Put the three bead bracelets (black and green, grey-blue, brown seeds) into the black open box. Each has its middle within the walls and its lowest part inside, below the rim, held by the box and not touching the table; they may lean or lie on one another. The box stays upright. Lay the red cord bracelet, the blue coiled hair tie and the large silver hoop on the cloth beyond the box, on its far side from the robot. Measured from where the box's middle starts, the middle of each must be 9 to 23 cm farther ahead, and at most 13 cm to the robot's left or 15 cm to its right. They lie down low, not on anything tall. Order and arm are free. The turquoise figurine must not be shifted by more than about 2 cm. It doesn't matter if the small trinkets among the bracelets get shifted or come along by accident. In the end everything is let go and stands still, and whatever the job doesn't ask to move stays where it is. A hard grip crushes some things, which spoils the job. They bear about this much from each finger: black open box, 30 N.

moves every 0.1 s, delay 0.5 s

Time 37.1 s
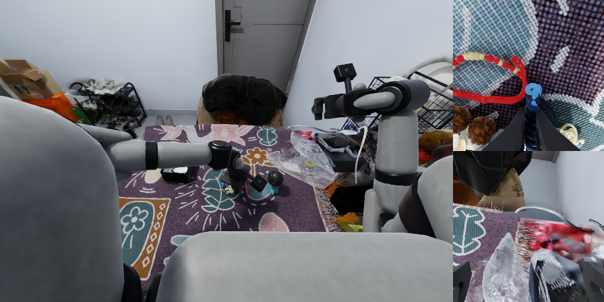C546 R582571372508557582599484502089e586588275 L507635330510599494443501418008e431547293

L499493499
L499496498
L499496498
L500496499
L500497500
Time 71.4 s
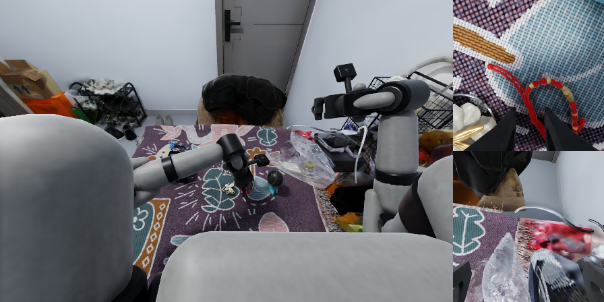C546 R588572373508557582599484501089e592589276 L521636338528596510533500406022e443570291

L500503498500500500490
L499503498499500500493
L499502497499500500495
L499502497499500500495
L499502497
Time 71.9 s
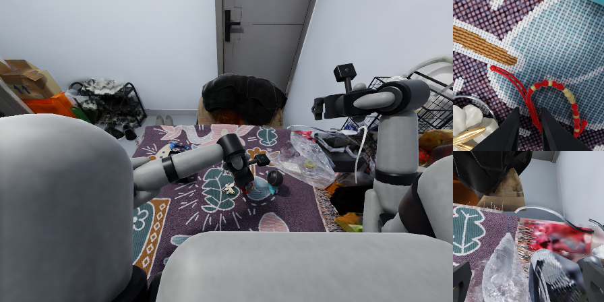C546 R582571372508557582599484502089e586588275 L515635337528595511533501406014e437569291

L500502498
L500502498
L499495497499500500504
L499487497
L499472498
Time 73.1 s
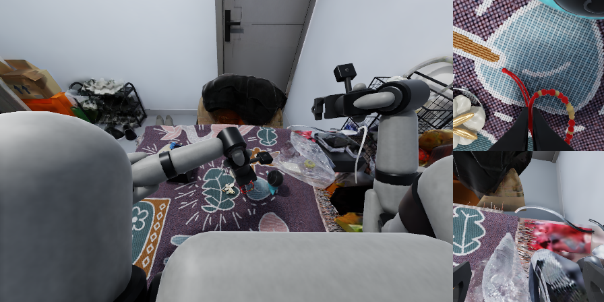C546 R582571372508557582599484502089e586588275 L516627334529596507533497406003e436566292

L500493504
L500493504
L500495503
L499496502
L499498501
L500498501
hold
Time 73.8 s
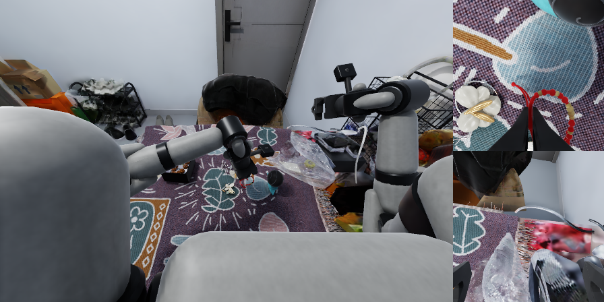C546 R582571372508557582599484502089e586588275 L516621335528596509533499405003e436563293

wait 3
L495497507500500501500
L489496514500501503500
L483493522501501504500
L478492527502501506500
L485495519502501504500e500471506
L485494520502501504500e501470506
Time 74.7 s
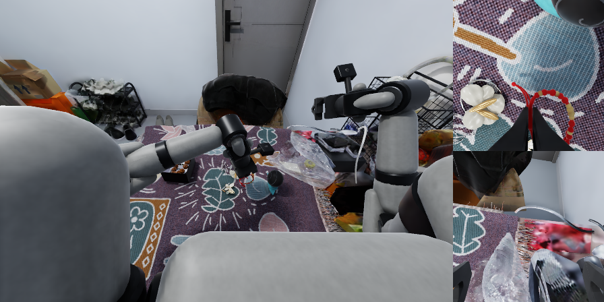C546 R582571372508557582599484502089e586588275 L515620336528596510533501406003e435561294

L480494523501502505500
L477492528501501506500
L476491529503501506500
L475495526502502506500
L474496525501502506500
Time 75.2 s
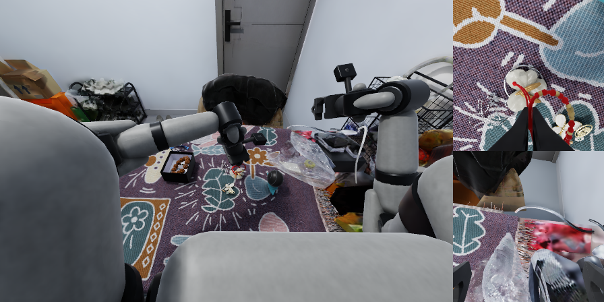C546 R582571372508557582599484502089e586588275 L508617346522597512531505405003e435549297

L472496526501502505500
L474498525501502504500
L472500523501501503500
L471501522501501503500
L470502520500501504500
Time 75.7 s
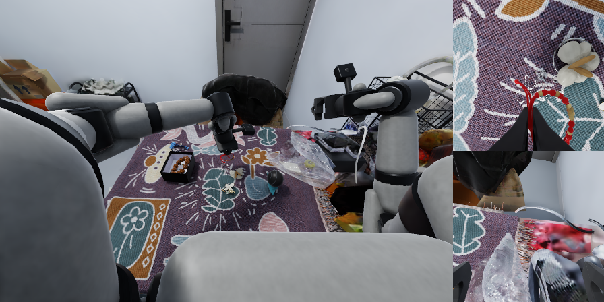C546 R582571372508557582599484502089e586588275 L496614359512598514529510405003e436537298

L467503520500501504500
L469503520500502503500
L469504520500501503500
L469504520500501504500
L472509518500502504500
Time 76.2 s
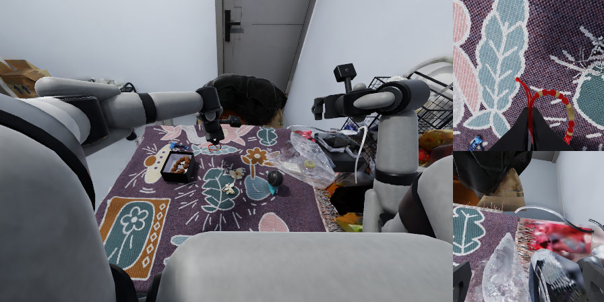C546 R582571372508557582599484502089e586588275 L483613372508598516527513405003e437532299

L474512518500502503500
L479513513500501503500
L486523506
L493528504
L495527501
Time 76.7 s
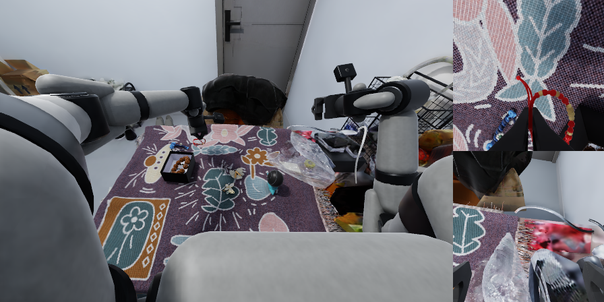C546 R582571372508557582599484502089e586588275 L466615383501599517525516405003e438532299

L496523499
L499518501
L501516500
L501515499
L500512499
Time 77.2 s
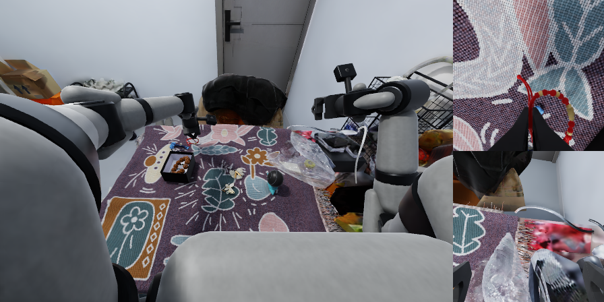C546 R582571372508557582599484502089e586588275 L458623389499598518524518404003e441537301

L499507499
L499507499
L499508500
L499510499
L500510499
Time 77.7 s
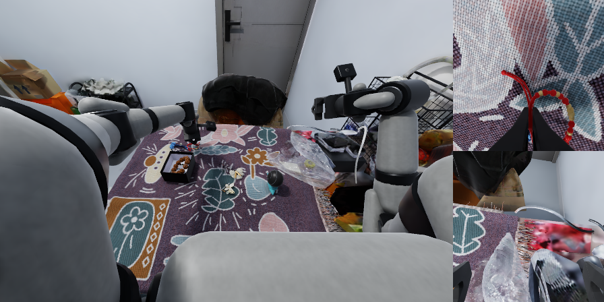C546 R582571372508557582599484502089e586588275 L458630390499598518524517404003e443542302

L500507499499501501514
L500504499500501501514
L500503498499501500510
L499503498
L500503498
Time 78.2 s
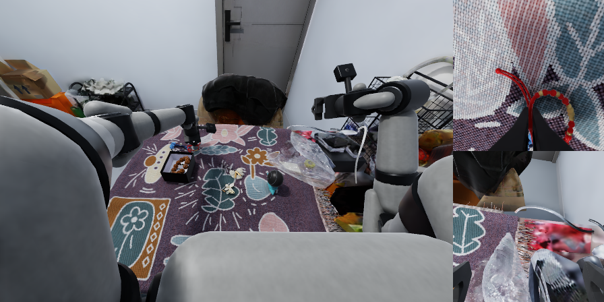C546 R582571372508557582599484502089e586588275 L457633390499598518524517404003e444543303

L499503498
L499503498
L500501498
hold
hold
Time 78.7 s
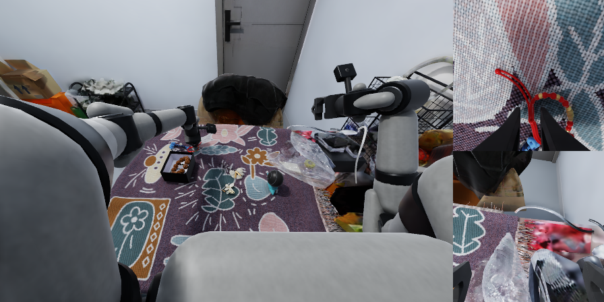C546 R582571372508557582599484502089e586588275 L458633390499598518523518404015e445544303

hold
L500491500
L500482500
L500468502
L498459502
L507457494500500500540
L517459485499501500540
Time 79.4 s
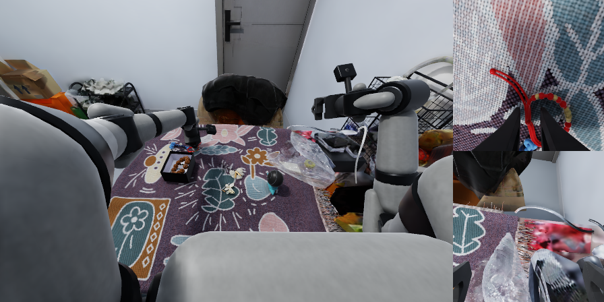C546 R582571372508557582599484502089e586588275 L458634389499599517523517404015e444544303

L525477480498501500536
L526491479498501500517
L528501476497502499507
L516502485
L514500488499501500500
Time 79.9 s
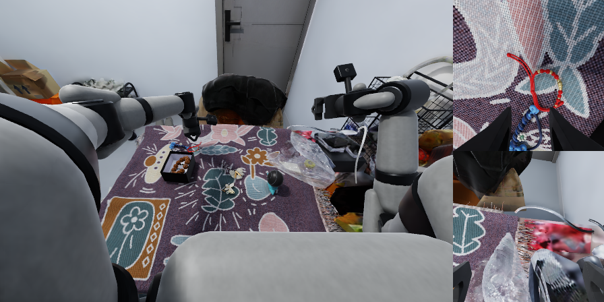C546 R582571372508557582599484502089e586588275 L460619388499599517522517404039e440536301

L520500483499501501500
L530501477498502500500
L521499487
L519499487499501499500
L523499482498501500500
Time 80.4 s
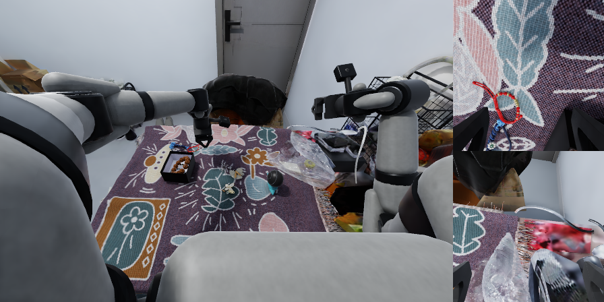C546 R582571372508557582599484502089e586588275 L472616378500599512518512402065e439531299

L530501476497502500500
L521500487
L520499487499502499500
L523500481498502500500
L529502475497502500500
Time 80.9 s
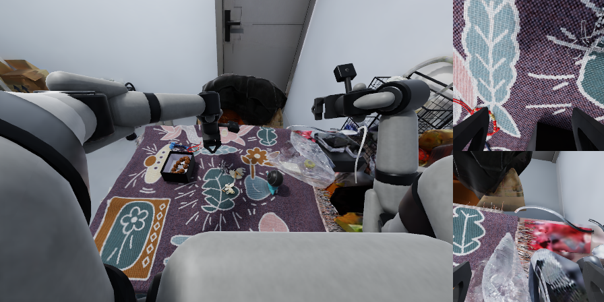C546 R588572373508557582599484501089e592589276 L488618370499600509517509402065e446532301

L521500485e504506503
L520501486499502499500
L519505483498502500500
L521504482
L518501488499502499500
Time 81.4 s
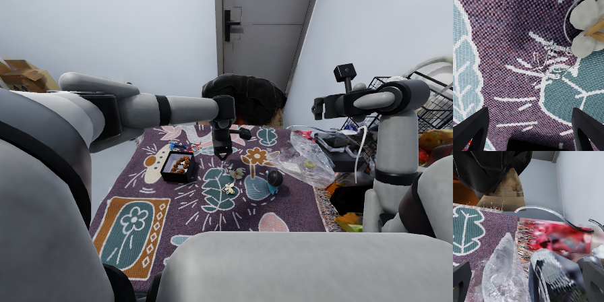C546 R588572373508557582599484501089e592589276 L499619361499600504514504401065e448533302

L511507492
L507511493
L505513493
L505511494499500500500
L503508496
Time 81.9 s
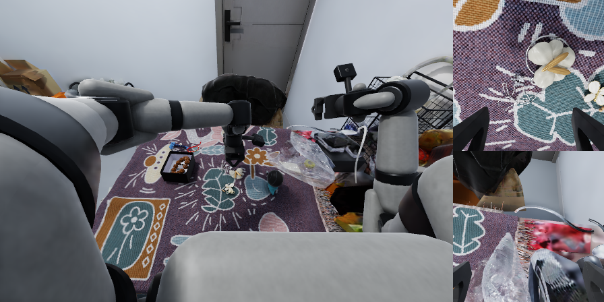C546 R588572373508557582599484501089e592589276 L509619353500600502510502401065e452536304

L501508498
L500508499
L499509499
L500508500
L500504501
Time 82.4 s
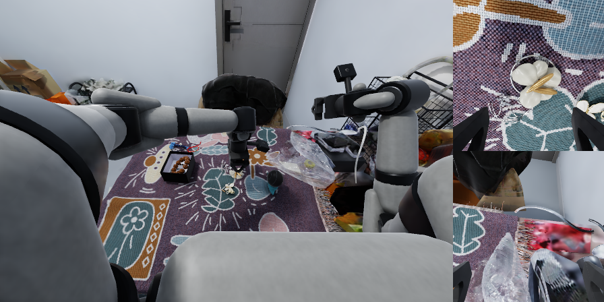C546 R588572373508557582599484501089e592589276 L513624350501600501509501400065e453540304

L500502501
hold
hold
L501508501
L501515501
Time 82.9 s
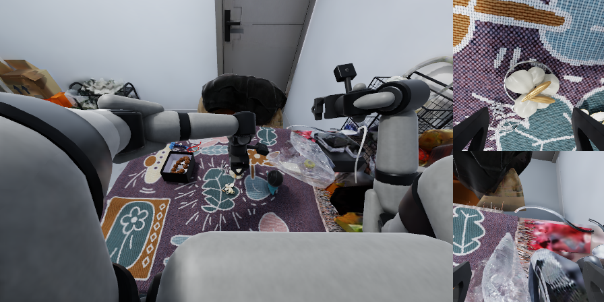C546 R588572373508557582599484501089e592589276 L513627349501600500510499400065e454542304

L501519498
L501519498
L501516500
L501514500
L501509500
L501505500
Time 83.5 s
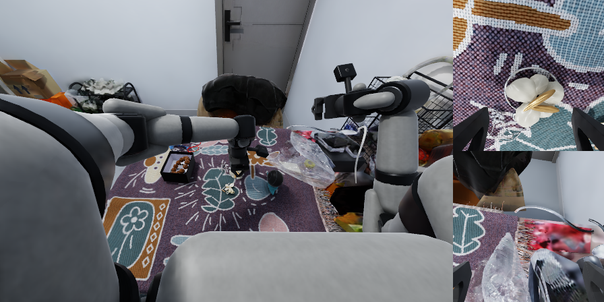C546 R588572373508557582599484501089e592589276 L513631350501600500510500400065e455544305

L500500500 B500500500
L500500500
hold
hold
hold
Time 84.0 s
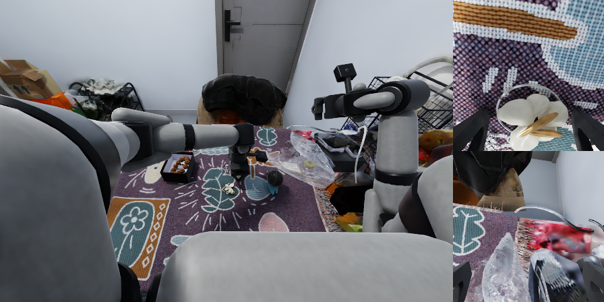C546 R588572373508557582599484501089e592589276 L514636350501600500510500400065e456548304

L500501499
L500502499500500501500
L500503499
L500503499
L500503499
L500504499
L499503499499500500495
L499503498499500500495
L499503499500500500492
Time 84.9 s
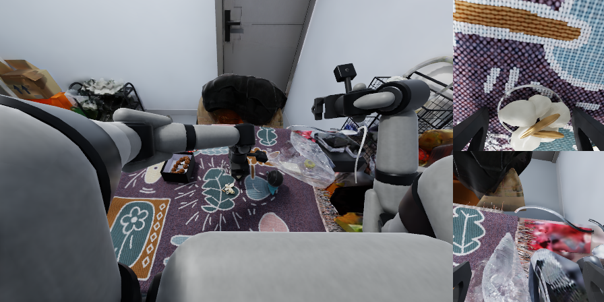C546 R588572373508557582599484501089e592589276 L514637350500600500510500401065e456548305

L499503498499500500492
L499504498499500500492
L498504498499500500492
L498503498499500501492
L498502497499500501492
L498501498500500501492
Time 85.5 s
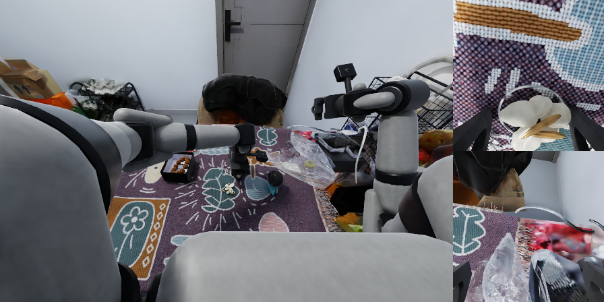C546 R582571372508557582599484502089e586588275 L508636349500600500510500401058e450547304

L498501497499500500495
L498501497499500500506
L498496497
L499491497
L499480498
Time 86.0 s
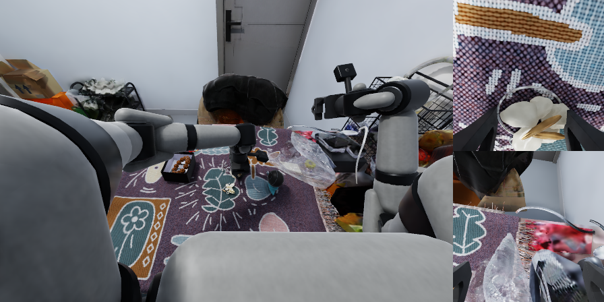C546 R582571373508557582599484502089e586588275 L508636349501600501510501400051e451547304

L499470500
L500470501
L500476500
L499486499
L500492499
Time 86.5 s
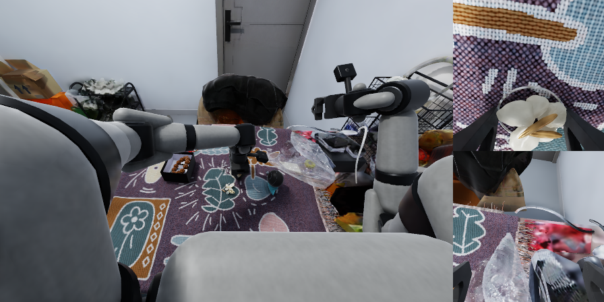C546 R582571372508557582599484502089e586588275 L508635348500600501509501400051e450547304

L500495499
L501496498
L501496498
L501496498
L501496500
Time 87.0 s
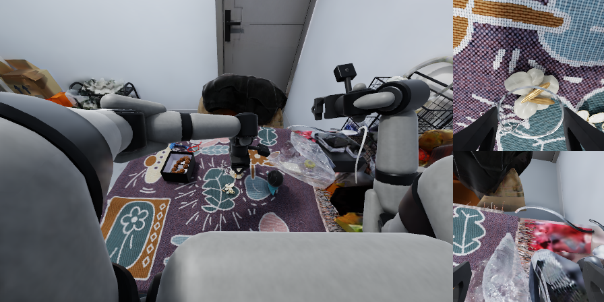C546 R582571372508557582599484502089e586588275 L507626348499600501509501400051e449541304

L500497500
hold
hold
hold
hold
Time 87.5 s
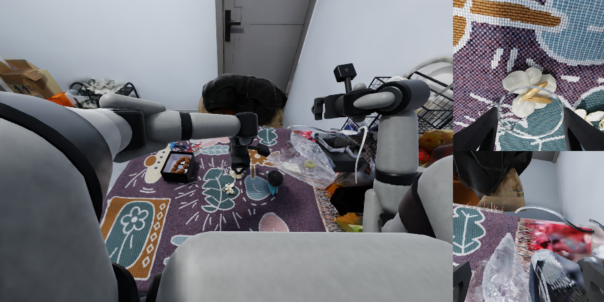C546 R582571372508557582599484502089e586588275 L507625348500600500509500400051e448541304

L495497506501500500500
L490494512502501500500
L482490521504502501500
L477488527505502501500
L473489531506501502500
L472491530506501502500
L476492526505502501500
L476494527504502501500
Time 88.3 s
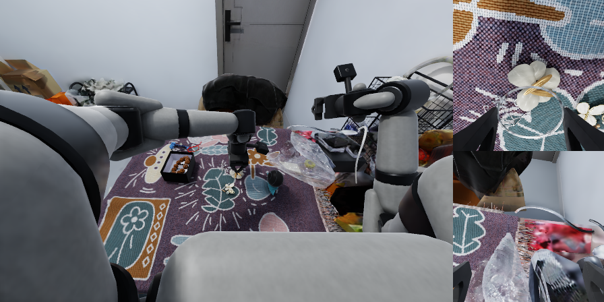C546 R582571372508557582599484502089e586588275 L506624350500600500508500400051e447539303

L475496529504501501500
L475497529504501502500
L475501528504501501500
L476504529504502501500
L477506527504501501500
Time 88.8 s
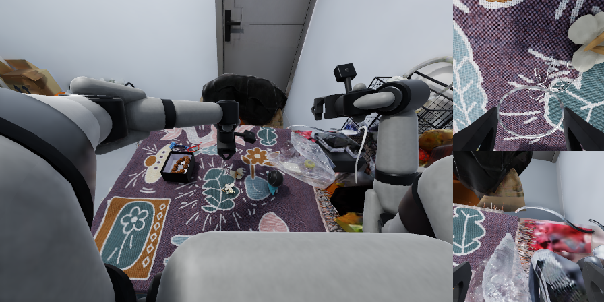C546 R582571372508557582599484502089e586588275 L495619363500600508505508400051e444534302

L480516519
L487521515501502501500
L491520512
L496519507
L498516504
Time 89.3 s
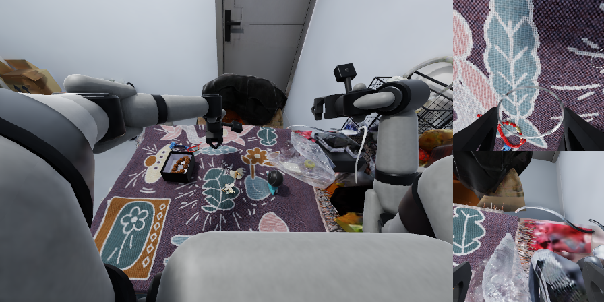C546 R582571372508557582599484502089e586588275 L482618378499599515504515401051e443533302

L500515502
L500512502
L499509503
L500508503
L500509502
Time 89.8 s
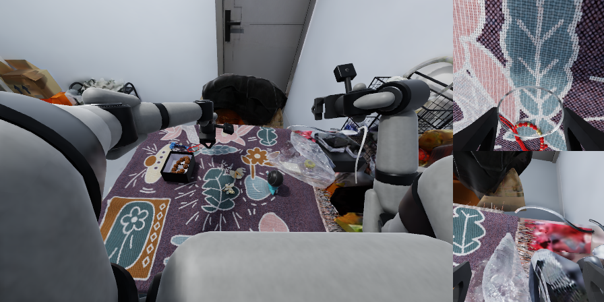C546 R582571372508557582599484502089e586588275 L476626385498599516503516401051e445538303

L501510501
L501508501
L500504502502501500514
L500501503503501500514
L499501503502501501509
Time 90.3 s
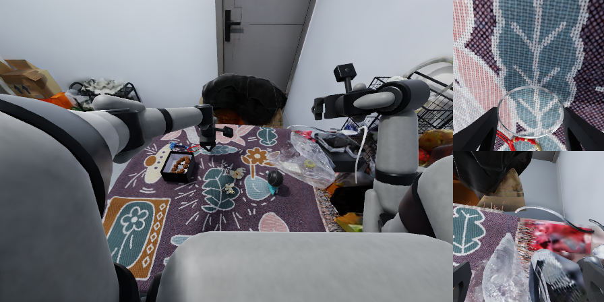C546 R582571372508557582599484502089e586588275 L476631385498599515503515401051e447541304

L500502501
hold
hold
hold
hold
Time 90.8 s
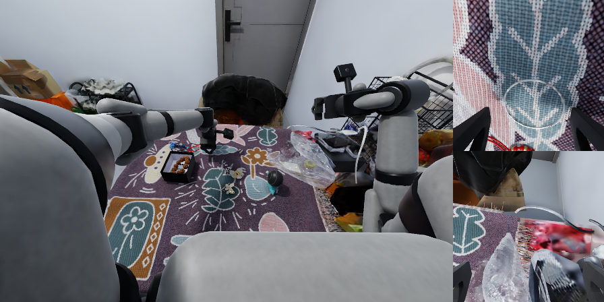C546 R582571372508557582599484502089e586588275 L476633385499599516503516401063e448543304

hold
hold
hold
hold
L500491500
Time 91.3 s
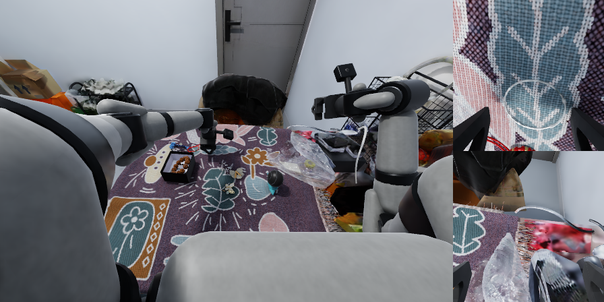C546 R582571372508557582599484502089e586588275 L476633385498599517502517401063e447543304

L500482500
L500469500
L497460499
L487456492497498495500
L479454485494498491500
L468454482493497489500
L467452483494497489500
L472454483494498489500
L475458483494499490500
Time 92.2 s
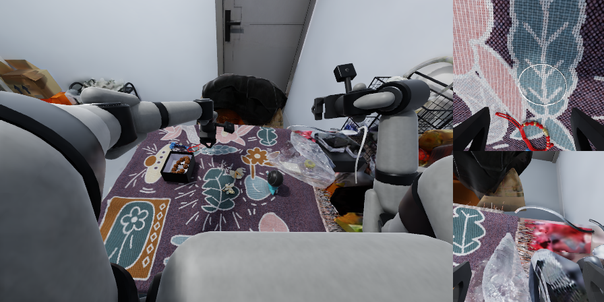C546 R582571372508557582599484501089e586588275 L477622385500598518501518402063e444537302

L480465485495499491500
L483471487496499493500
L490478490497499494500
L494483492497499495500
L498490495498500497500
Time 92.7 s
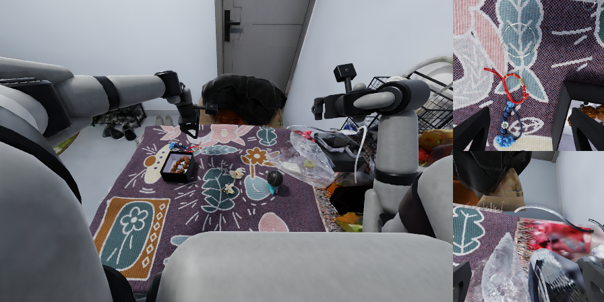C546 R588572373508557582599484501089e592589276 L470602378517598507506506400063e436525293

L501494497
L503496498
L503496498
L503496498
L503496498
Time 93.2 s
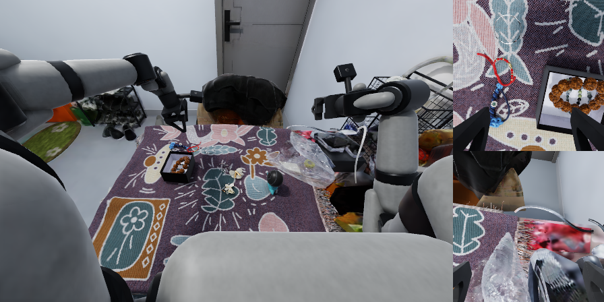C546 R588572373508557582599484501089e592589276 L463592374526597503508500400063e430520287

L502496498
L500497499
hold
hold
hold
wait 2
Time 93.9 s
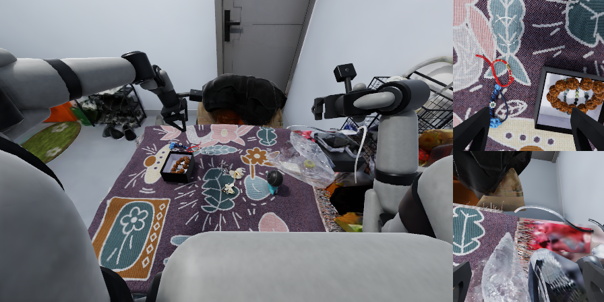C546 R588572373508557582599484501089e592589276 L463591373527596502508500400063e430519287

hold
hold
hold
hold
hold
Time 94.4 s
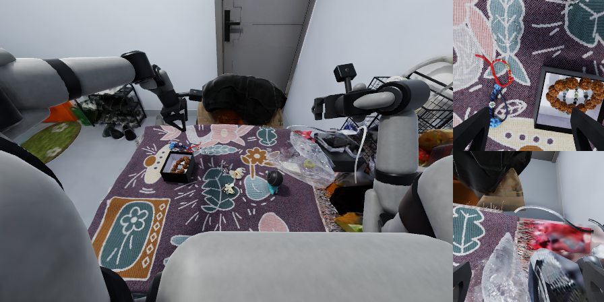C546 R588572373508557582599484501089e592589276 L463591373527596502508499400063e430519286

hold
hold
hold
hold
hold
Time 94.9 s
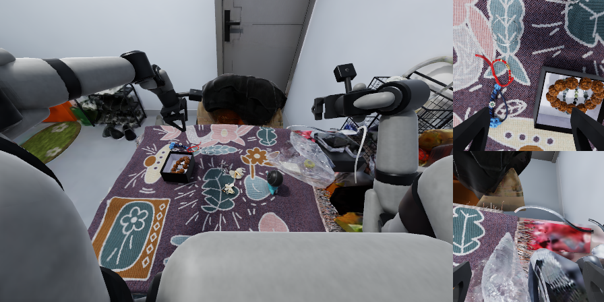C546 R588572373508557582599484501089e592589276 L463591373527596502508499400063e430519286

done
